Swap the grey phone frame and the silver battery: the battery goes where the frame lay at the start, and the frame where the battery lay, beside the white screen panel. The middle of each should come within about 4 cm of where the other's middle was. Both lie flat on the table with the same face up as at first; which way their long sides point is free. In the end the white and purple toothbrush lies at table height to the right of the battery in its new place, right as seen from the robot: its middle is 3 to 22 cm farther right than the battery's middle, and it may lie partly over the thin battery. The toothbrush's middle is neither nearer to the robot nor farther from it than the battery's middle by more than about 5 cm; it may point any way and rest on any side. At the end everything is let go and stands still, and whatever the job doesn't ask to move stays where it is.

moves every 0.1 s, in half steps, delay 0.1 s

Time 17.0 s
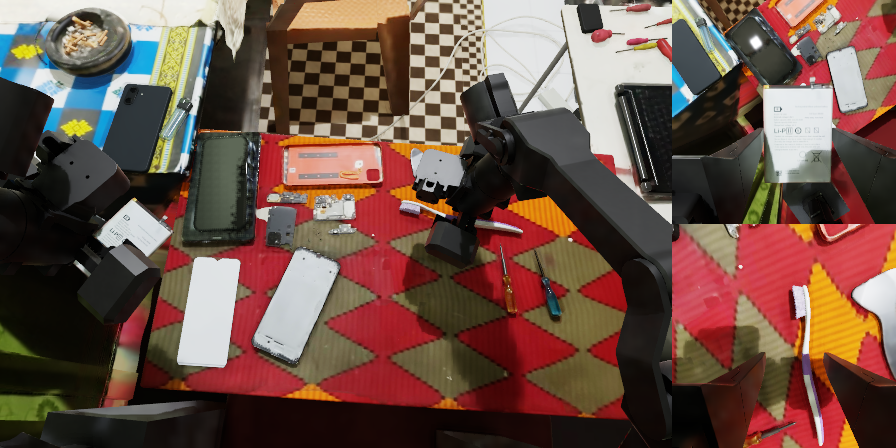C570 R540660312482598504541504591053 L443616287517596524577502436060

R526504506504480504500
R522504505504482502500
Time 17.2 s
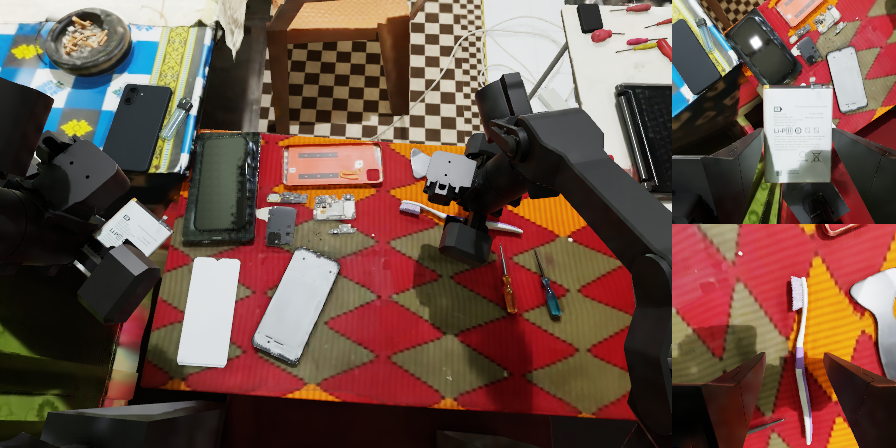C570 R543661313480598504532503595053 L443616287517596524577502436060

R518502505504486502500
R512500503504490502500
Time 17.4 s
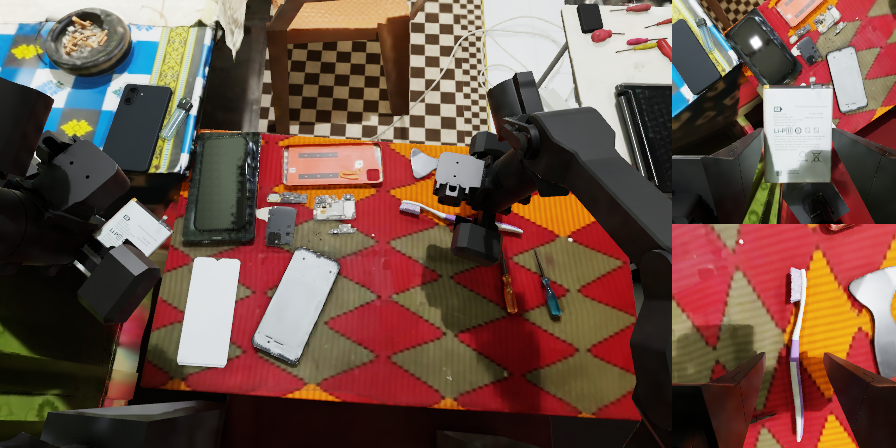C570 R545661314478598504527502596053 L443616287517596524577502436060

R508502501
hold
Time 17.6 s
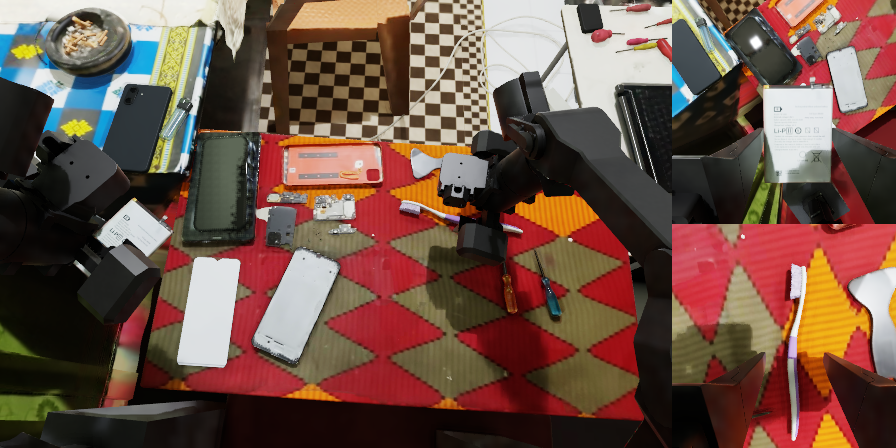C570 R546661314477597504524502597053 L443616287517596524577502436060

hold
hold
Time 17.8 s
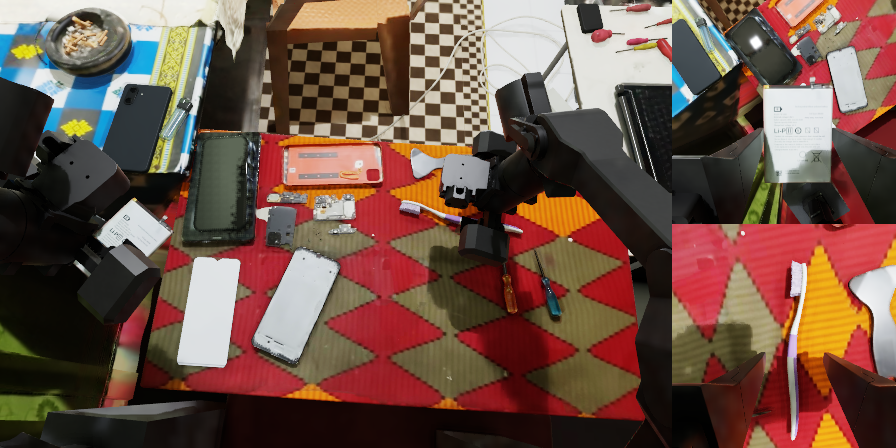C570 R546661314477597504524501597053 L443616287517596524577502436060

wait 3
R502508500500502500486
R504518500500502500486
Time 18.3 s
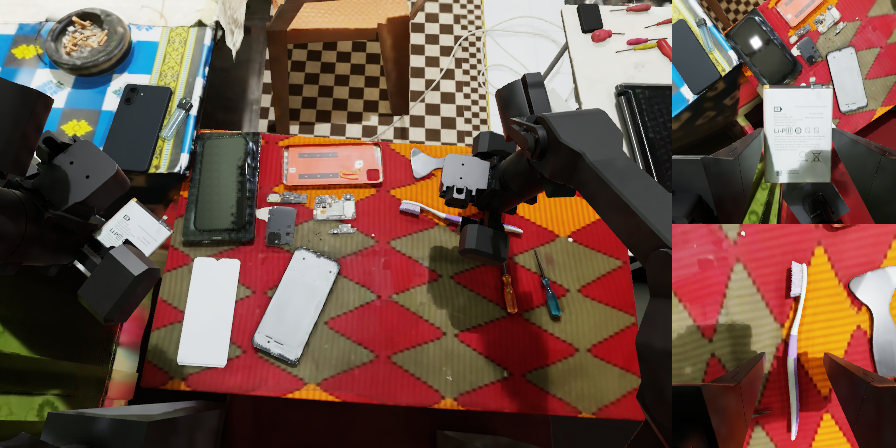C570 R546661314477597504524501597048 L443616287517596524577502436060

R502522498500504500500
R502520498500504500505
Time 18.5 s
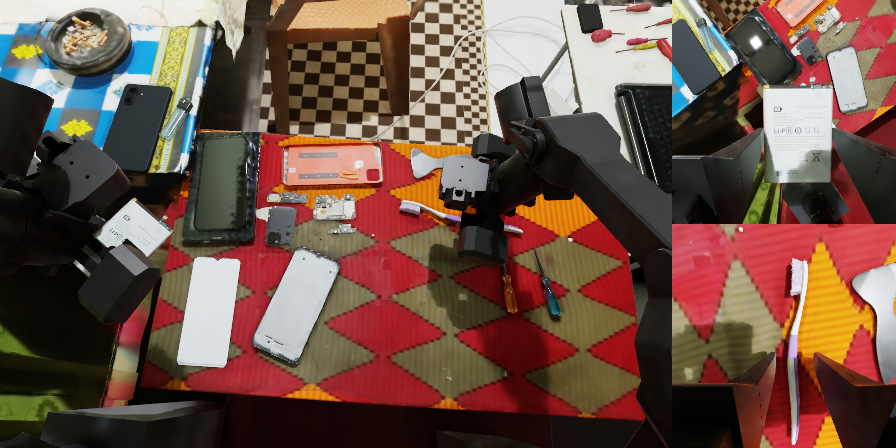C570 R546663314477597505524501597038 L443616287517596524577502436060

R502518498
R502514500498502500500
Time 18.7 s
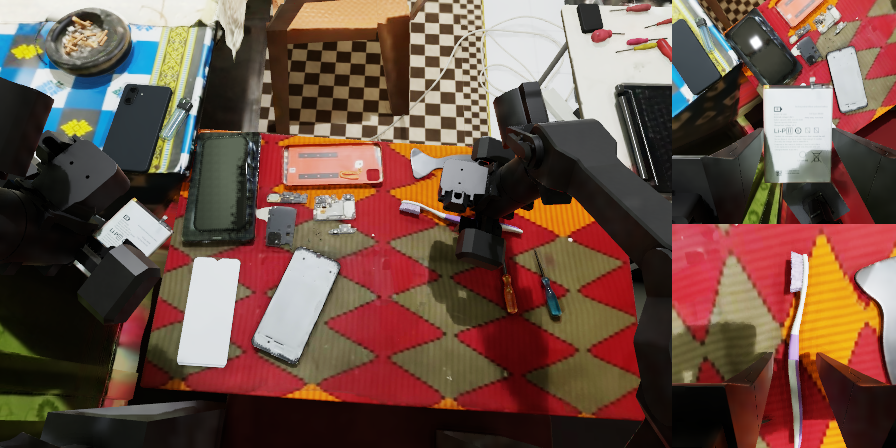C570 R546665314477597505526501597039 L443616287517596524577502436060

R500510500
R500506500
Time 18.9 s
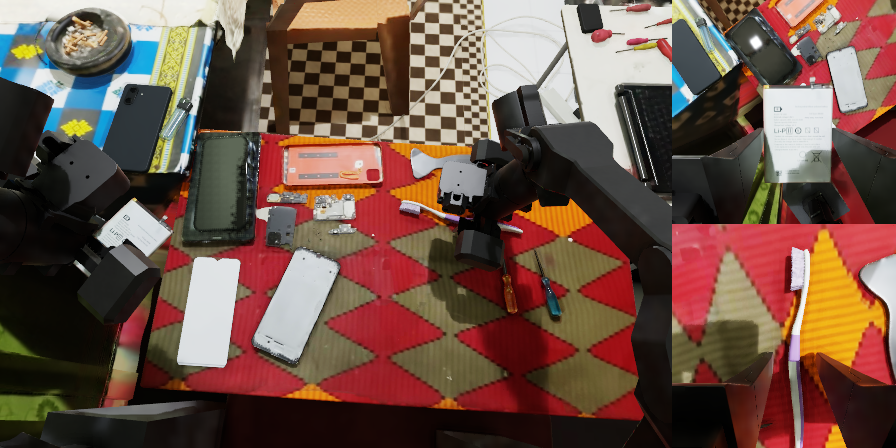C570 R546666314477597505526502596039 L443616287517596524577502436060

R500502500500500500461
R500502498500500500461
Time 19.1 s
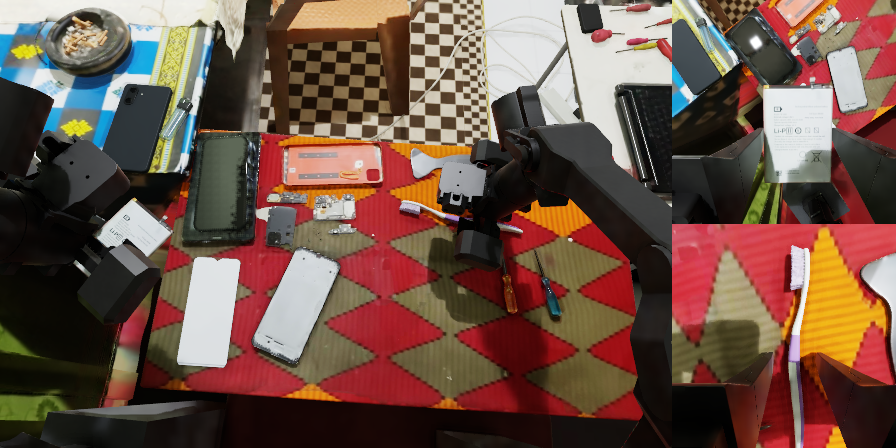C570 R546666314477597505526502596032 L443616287517596524577502436060

R500502498500500500475
R500502498500500500493
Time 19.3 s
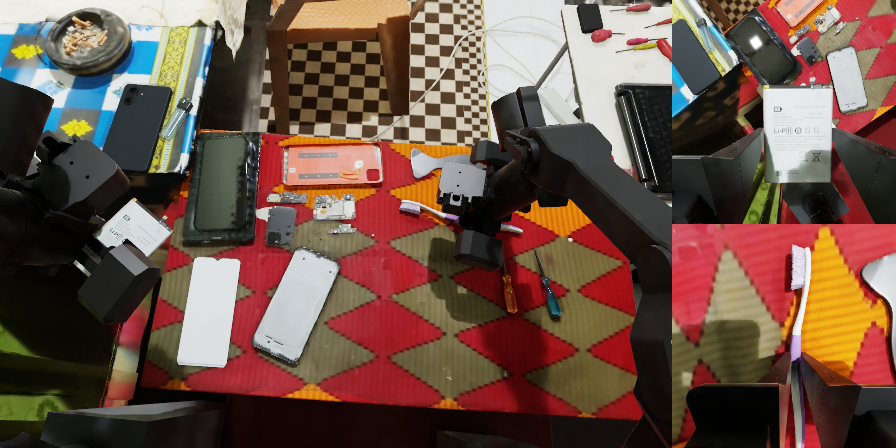C570 R546667314477597505526501596007 L443616287517596524577502436060

R500500500500500500493
R500500500500500500493
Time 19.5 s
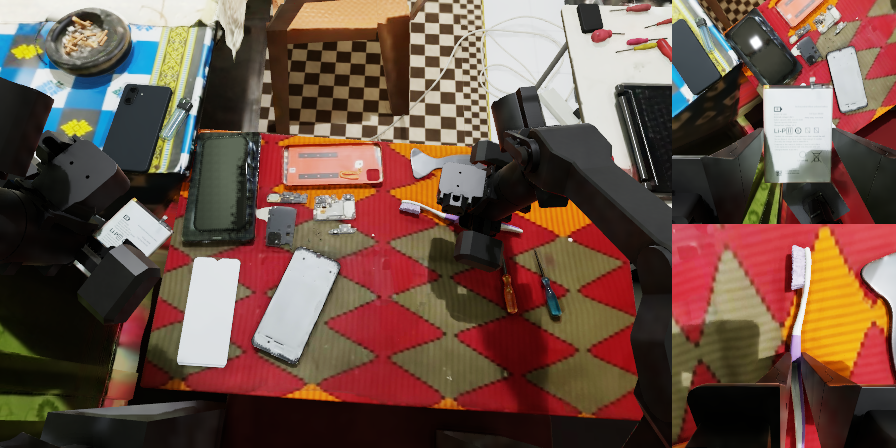C570 R546667314477597505526501596007 L443616287517596524577502436060

R500492500500502500493
R500484498500504500493
R504470496500516500493
